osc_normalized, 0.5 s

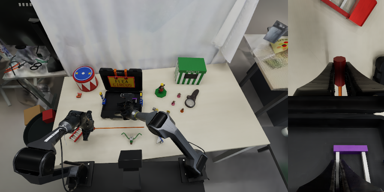R 438 37 25, 73 -6 -68, -8 -100 0, 4. L 226 263 95, 13 0 -99, 99 -2 13, 14. Camera -112 -33 950, 54 -3 -84, -5 -100 0

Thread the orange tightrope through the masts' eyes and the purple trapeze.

[-0.052, 0.002, 0.094, 0.001, 0.007, -0.006, 1.00, -0.180, 0.188, 0.184, 0.002, -0.167, -0.012, 1.00]
